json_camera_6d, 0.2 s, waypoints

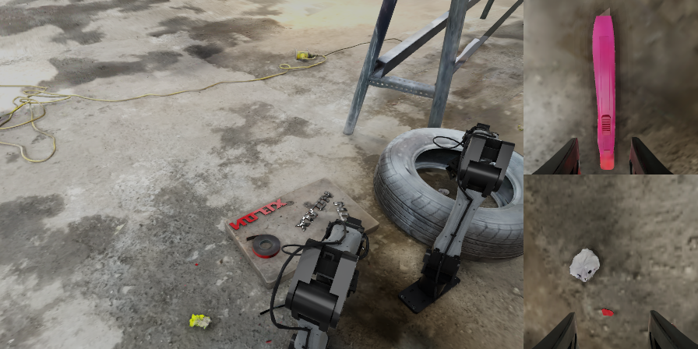R 704 27 1269, 16 55 82, 44 70 -56, 46. L 197 329 975, 0 78 63, 94 22 -26, 33. Camera 916, 0 -78 -63
{"right": {"position": [0.704, 0.027, 1.269], "rotation": [0.882, -0.452, 0.133, 0.443, 0.699, -0.562], "gripper": 0.046}, "left": {"position": [0.197, 0.329, 0.975], "rotation": [0.344, -0.589, 0.731, 0.939, 0.219, -0.265], "gripper": 0.033}}

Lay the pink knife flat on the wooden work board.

{"right": {"position": [0.704, 0.027, 1.269], "rotation": [0.882, -0.452, 0.133, 0.443, 0.699, -0.562], "gripper": 0.046}, "left": {"position": [0.198, 0.339, 0.987], "rotation": [0.340, -0.590, 0.732, 0.940, 0.219, -0.260], "gripper": 0.033}}
